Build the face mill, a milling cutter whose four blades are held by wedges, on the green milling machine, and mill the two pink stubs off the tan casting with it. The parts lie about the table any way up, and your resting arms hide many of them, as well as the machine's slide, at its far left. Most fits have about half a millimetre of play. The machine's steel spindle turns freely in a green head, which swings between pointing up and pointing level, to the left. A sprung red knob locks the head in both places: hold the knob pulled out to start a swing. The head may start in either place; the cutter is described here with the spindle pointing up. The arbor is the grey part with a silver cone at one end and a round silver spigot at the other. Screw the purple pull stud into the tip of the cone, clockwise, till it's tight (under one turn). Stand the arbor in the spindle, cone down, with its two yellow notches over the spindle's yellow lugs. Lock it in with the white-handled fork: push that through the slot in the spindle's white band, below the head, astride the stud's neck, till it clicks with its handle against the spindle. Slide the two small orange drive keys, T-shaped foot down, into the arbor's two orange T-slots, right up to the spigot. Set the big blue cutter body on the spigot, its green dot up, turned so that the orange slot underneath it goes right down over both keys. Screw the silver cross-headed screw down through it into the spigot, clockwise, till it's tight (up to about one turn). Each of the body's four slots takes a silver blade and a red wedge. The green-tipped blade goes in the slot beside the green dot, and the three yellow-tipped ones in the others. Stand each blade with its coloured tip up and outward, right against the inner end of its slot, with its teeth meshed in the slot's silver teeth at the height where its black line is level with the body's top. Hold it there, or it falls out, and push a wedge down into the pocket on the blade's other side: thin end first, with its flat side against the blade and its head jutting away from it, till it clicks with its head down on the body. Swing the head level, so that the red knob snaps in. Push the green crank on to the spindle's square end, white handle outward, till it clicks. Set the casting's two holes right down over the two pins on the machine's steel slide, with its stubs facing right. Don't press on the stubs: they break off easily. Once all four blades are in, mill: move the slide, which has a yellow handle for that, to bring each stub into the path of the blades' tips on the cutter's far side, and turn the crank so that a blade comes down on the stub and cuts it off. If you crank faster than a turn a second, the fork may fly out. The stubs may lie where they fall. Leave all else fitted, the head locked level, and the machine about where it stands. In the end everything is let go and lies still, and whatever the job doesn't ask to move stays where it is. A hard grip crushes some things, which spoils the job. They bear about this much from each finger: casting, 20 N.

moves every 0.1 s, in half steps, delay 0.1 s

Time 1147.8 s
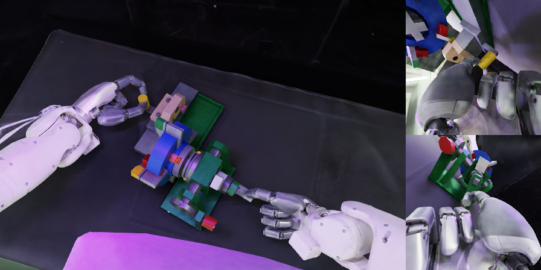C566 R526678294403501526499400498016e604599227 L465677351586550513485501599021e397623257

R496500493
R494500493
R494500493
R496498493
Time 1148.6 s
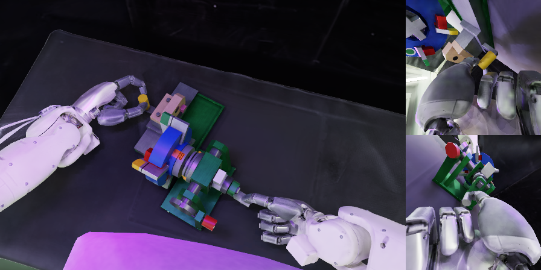C566 R524679292403501526499400498016e604599226 L465677351586550513485501599021e397623257

hold
hold
L500500498
L497500495
L496500493
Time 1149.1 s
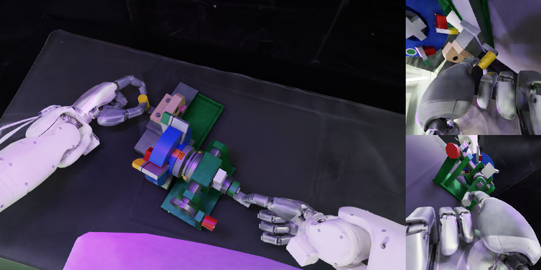C566 R524679291403501526499400498016e604599226 L465677351586550513485501599021e397623257

L496500493
L497500495
hold
L497500497
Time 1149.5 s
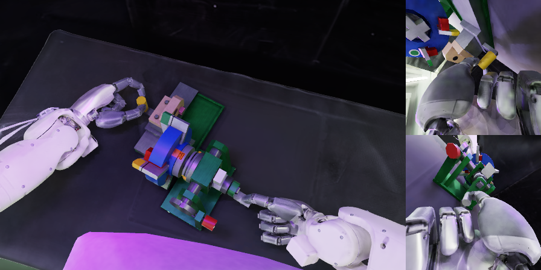C566 R525678291403501526499400498016e604599226 L464677350586550513485501599021e396622256

L497500495
L496500493
L496500493
L497500495
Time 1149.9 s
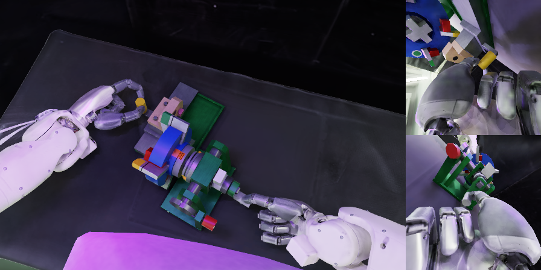C566 R525678291403501526499400498016e604599226 L463677349586550513485501599021e395622255

hold
L499500496
L497500495
L496500493
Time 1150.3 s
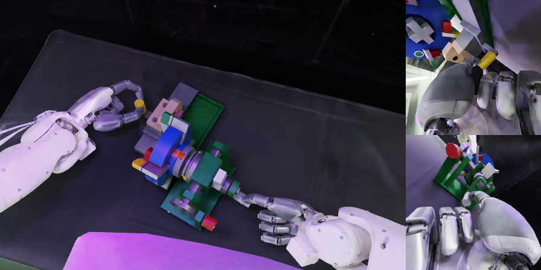C566 R525678291403501526499400498016e604599226 L463677348586550513485501599021e394622255

L496500493
L496500493
L499500496
L499500496
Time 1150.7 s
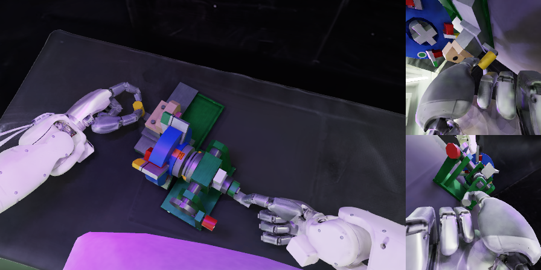C566 R525678291403501526499400498016e604599226 L462677346586550513484501599021e393621254

L497500495
L496500493
L496500493
L497500495
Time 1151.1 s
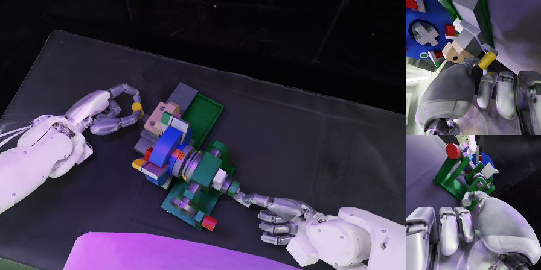C566 R525678291403501526499400498016e604599226 L461677345586550513484501599021e392621253

hold
L499500496
L498500492
L496500493
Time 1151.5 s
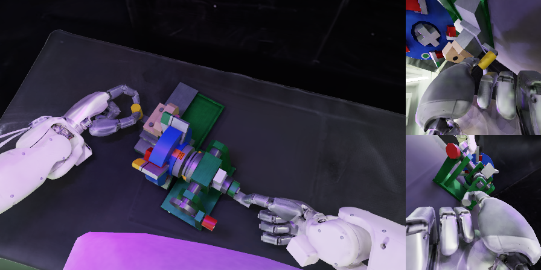C566 R525678291403501526499400498016e604599226 L461677344586550513484501599021e391621253

L496500493
L498500492
L499500496
hold
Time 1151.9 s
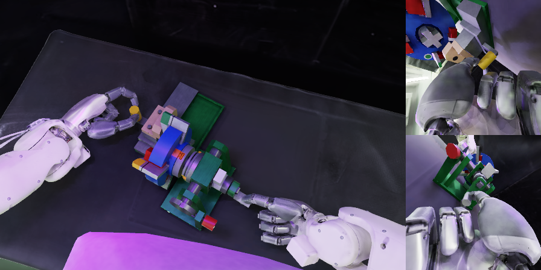C566 R525678291403501526499400498016e604599226 L460677343586550513484501599021e390620252

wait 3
R497502497
R494502491
R491500486
R491498486
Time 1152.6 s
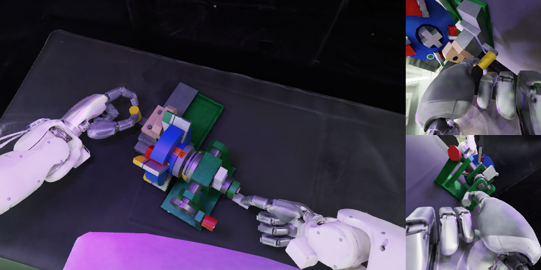C566 R524678290403500525499400498016e604599226 L460677343586550513484501599021e390620252

R496500493
R499498494
R495494489
R499498494
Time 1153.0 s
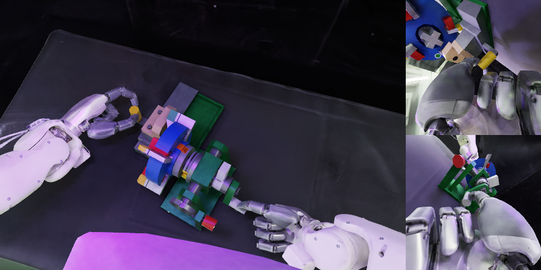C566 R522677287403500525500400499016e605599225 L460677343586550513484501599021e390620252

R501496496
R498494492
hold
R503496497
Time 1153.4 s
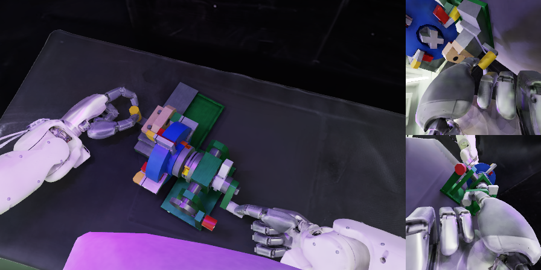C566 R520676285403499525500400498016e606598224 L460677343586550513484501599021e390620252

R501492494
R502496498
R502496500
R502492498
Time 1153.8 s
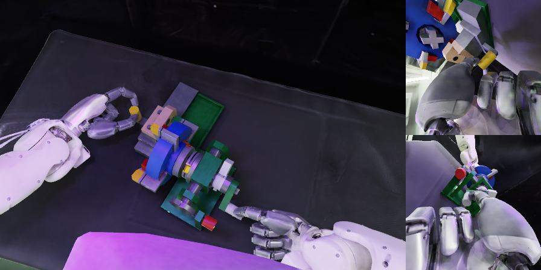C566 R519674284403499525500400498016e607597222 L460677343586550513484501599021e390620252

R504494499
R504494499
R502490500
R504494501
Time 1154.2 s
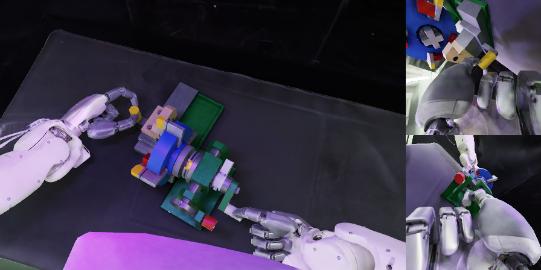C566 R519671283403499525500400498016e607596221 L460677343586550513484501599021e390620252

R504494501
R504490501
R505494503
R505502503
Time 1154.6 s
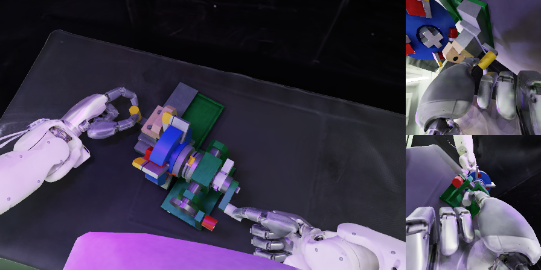C566 R519668282403499525500400498016e608595220 L460677343586550513484501599021e390620252

R505506503
R505506503
R505506503
R505506503
R505506503
R505506503
R505506503
R505506503 L500500502
R505506503 L503500505
R505506503 L504500507
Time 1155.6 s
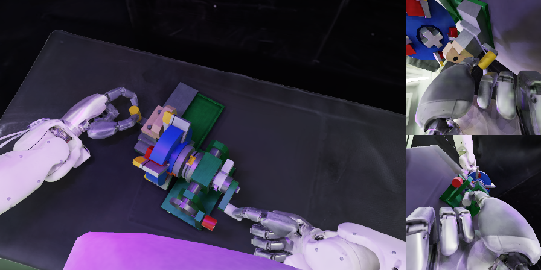C566 R519668282403499525500400498016e608595220 L460677343586550513485501599021e390620252

R505506503 L504500507
R505506503 L504500507
R505506503 L503500503
R505506503 L503500503
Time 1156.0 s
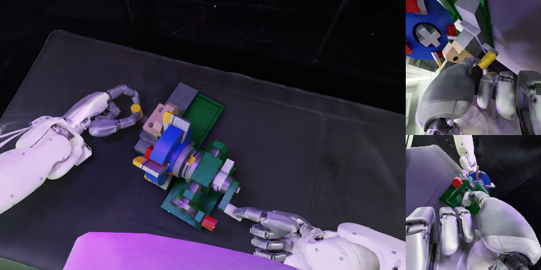C566 R519668282403499525500400498016e608595220 L461677345586550513485501599021e391621253

R505506503 L504500507
R505506503 L504500507
R505506503 L504500507
R505506503 L504500507
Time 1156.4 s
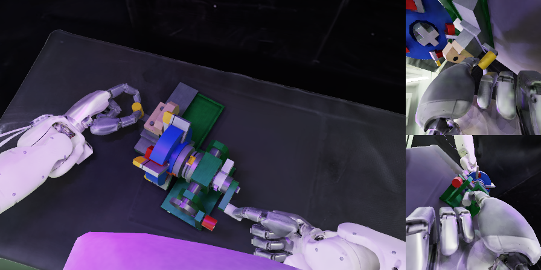C566 R519668282403499525500400498016e608595220 L462677346586550513485501599021e392621254

R505506503 L503500505
R505506503 L503500505
R505506503 L503500505
R505506503 L503500505
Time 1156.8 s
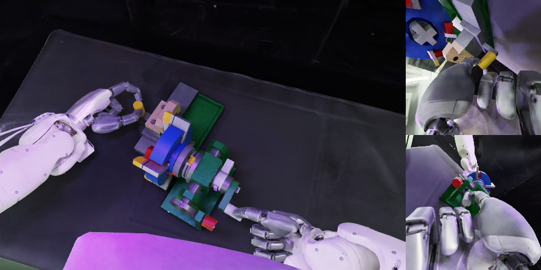C566 R519668282403499525500400498016e608595220 L462677347586550513485501599021e393621254

R505506503 L504500507
R505506503 L504500507
R505506503 L503500505
R505506503 L503500505
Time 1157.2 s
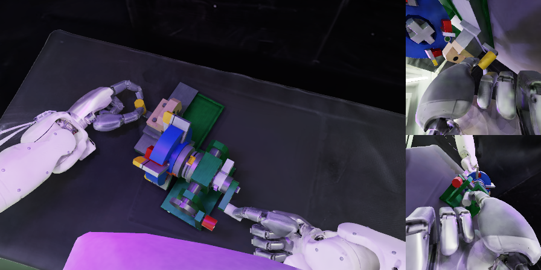C566 R519668282403499525500400498016e608595220 L463677348586550513485501599021e394622255

R505506503 L503500505
R505506503 L504500507
R505506503 L504500507
R505506503 L504500507
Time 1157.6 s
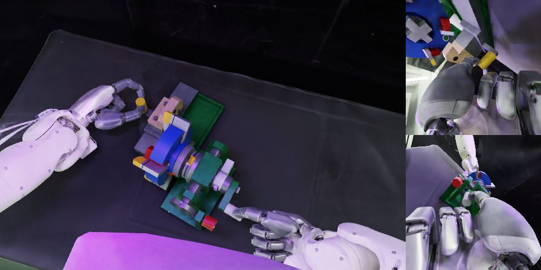C566 R519668282403499525500400498016e608595220 L464677349586550513485501599021e395622256

R505506503 L503500505
R505506503 L503498503
R505506503 L503500505
R505506503 L504500507
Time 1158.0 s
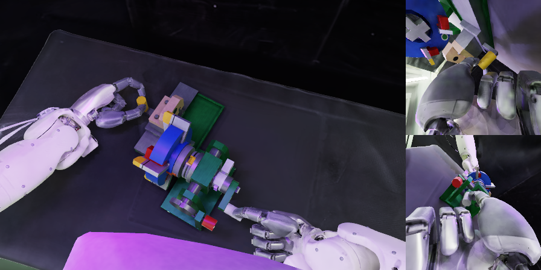C566 R519668282403499525500400498016e608595220 L464677350586550513485501599021e396622256

R505506503 L504498507
R505506503 L504500507
R505506503 L503500505
R505506503 L503498505
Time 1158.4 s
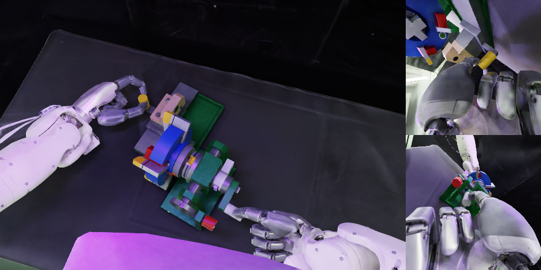C566 R519668282403499525500400498016e608595220 L465677351586550513485501599021e397623257

R505506503 L503500505
R505506503 L504500507
R505506503 L504498507
R505506503 L504498507
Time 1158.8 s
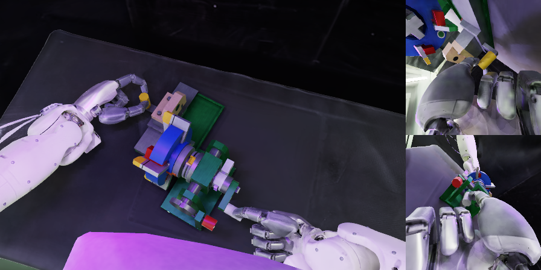C566 R519668282403499525500400498016e608595220 L466677352586550513485501599021e398623258

R505506503 L503500505
R505506503 L503500505
R505506503 L503498505
R505506503 L504498507
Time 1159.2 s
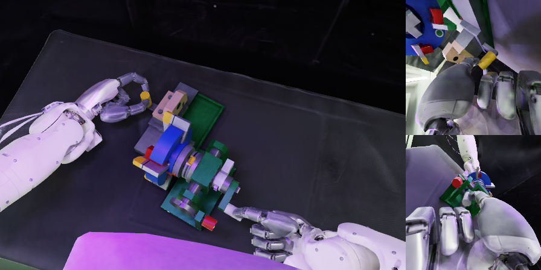C566 R519668282403499525500400498016e608595220 L466677353586550513485501599021e399623259

R505506503 L504500507
R505506503 L504500507
R505506503 L503498505
R505506503 L503498505
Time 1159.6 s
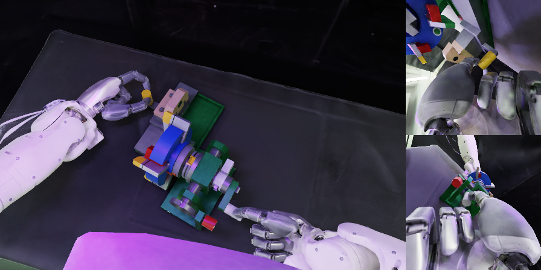C566 R519668282403499525500400498016e608595220 L467677354586550513485501599021e400624260

R505506503 L504500507
R505506503 L504500507
R505506503 L504498507
R505506503 L504498507
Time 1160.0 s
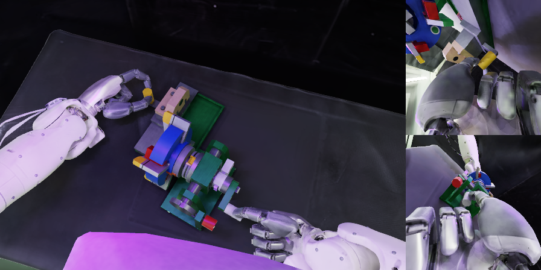C566 R519668282403499525500400498016e608595220 L467677356586550513485501599021e401624260

R505506503 L503500505
R505506503 L503500505
R505506503 L503498505
R505506503 L504498507
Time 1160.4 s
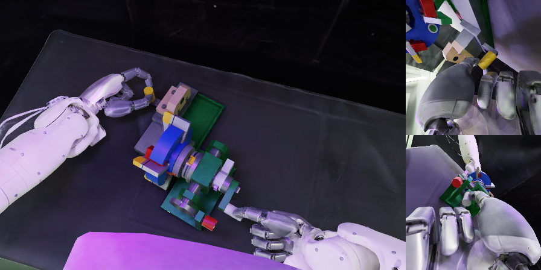C566 R519668282403499525500400498016e608595220 L468677357586550513485501599021e402624261

R505506503 L504500507
R505506503 L504500507
R505506503 L503498505
R505506503 L503498505
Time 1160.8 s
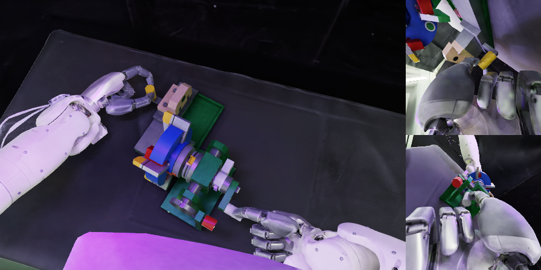C566 R519668282403499525500400498016e608595220 L469677358586550513485501599021e404624262

R505506503 L503500505
R505506503 L504500507
R505506503 L504498507
R505506503 L504498507
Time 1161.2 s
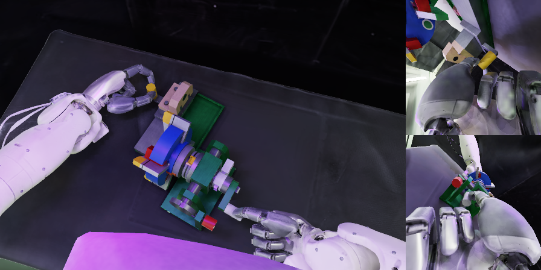C566 R519668282403499525500400498016e608595220 L469677359586550513485501599021e405625263

R505506503 L503500505
R505506503
R505506503
R505506503
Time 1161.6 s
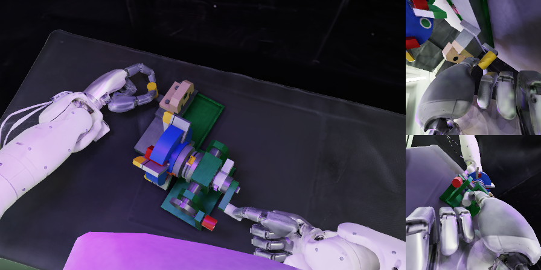C566 R519668282403499525500400498016e608595220 L470677360586550513485501599021e405625263

R505506503
R505506503
R505506503
R505506503
R505506503
R505506503500502498524 L500498500500500500518
R505506503500502498524 L500498500500500500518
R505506503499502496517 L500500500500500500513
R506510499
R504506499
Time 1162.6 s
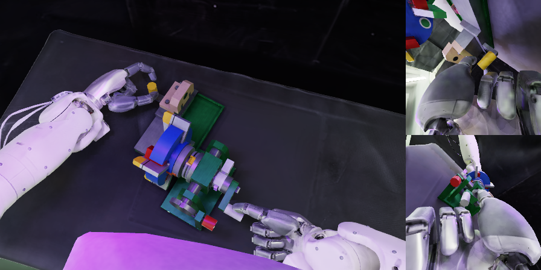C566 R519668283403499526500400497034e608595220 L470677360586550513484502599033e405625263

R502504498
hold
R514502497 L489494498
R525500494 L479488497
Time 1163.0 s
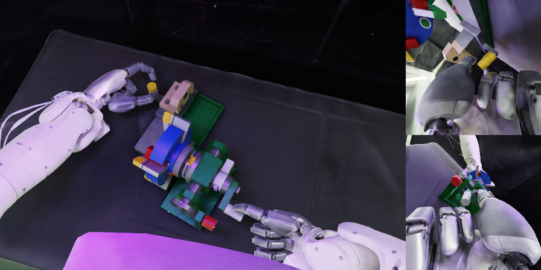C566 R519668283403500526499400498035e608595220 L470677360586550513484502599033e405625263

R527498494 L473486498
R527500492 L475486497
R527500492 L474486495
R527500494 L474486495
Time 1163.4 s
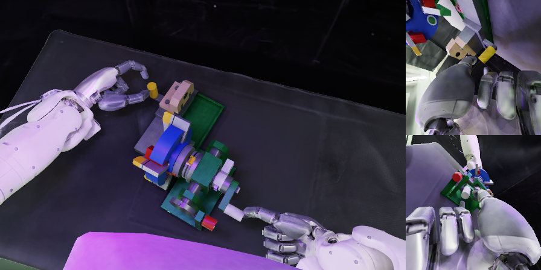C566 R525668281403500526499400498035e610593215 L465674359586550513485501599033e401622262

R527500494 L474488495
R521500495 L481490496
R510474498 L492470500
R502450500 L498450500
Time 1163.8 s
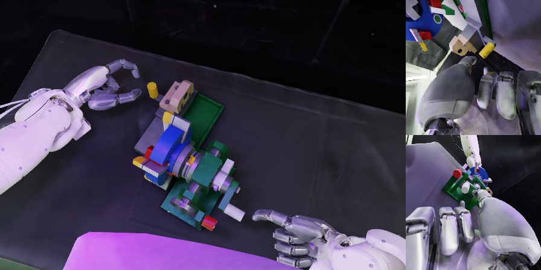C566 R530668280403500526499400498035e611593212 L461671358586550513485501599033e398621260

R502442502 L496444501
R502442502 L496444501
R500466502 L496468501
R500492502 L496492501
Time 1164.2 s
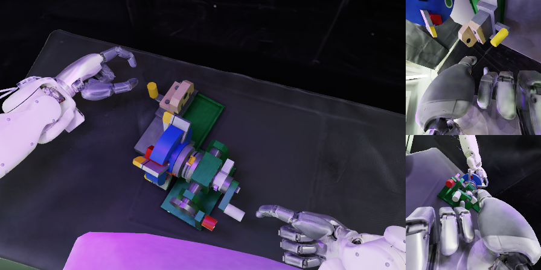C566 R530656280403501525499400498035e613589206 L461659358586550513485501599033e392616259

hold
hold
hold
hold
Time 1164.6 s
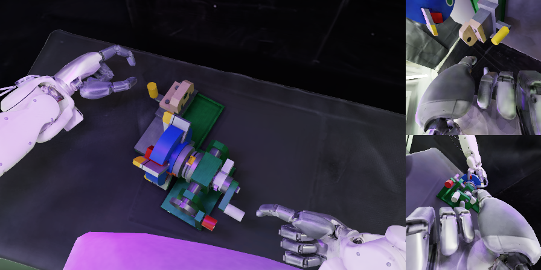C566 R530656280403500526499400498035e613588205 L460659358586550513485501599033e392615259

hold
hold
hold
hold
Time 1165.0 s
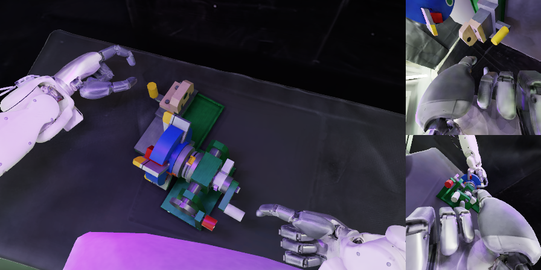C566 R530656280403501526499400498035e613588205 L460659358586550513485501599033e392615259

hold
hold
hold
hold
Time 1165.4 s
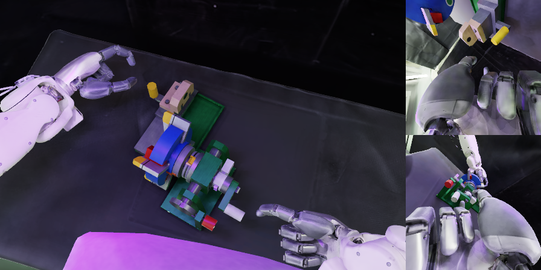C566 R530656280403501526499400498035e613588205 L460659358586550513484501599033e392615259

done
